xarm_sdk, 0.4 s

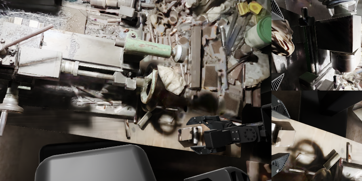R 150 -341 61, -4 38 -92, 99 11 1, 75. L 259 436 240, 74 -32 -59, -39 -92 1, 108. Camera 160 1 858, 18 -19 -97, -4 -98 18
right.set_servo_cartesian([150.5, -340.5, 60.6, 179.5, -22.5, 96.5])
right.set_gripper_position(591)
left.set_servo_cartesian([259.1, 436.3, 239.6, 178.7, -54.0, -21.6])
left.set_gripper_position(850)

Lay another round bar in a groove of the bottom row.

right.set_servo_cartesian([151.4, -332.8, 61.0, 179.5, -23.2, 95.4])
right.set_gripper_position(604)
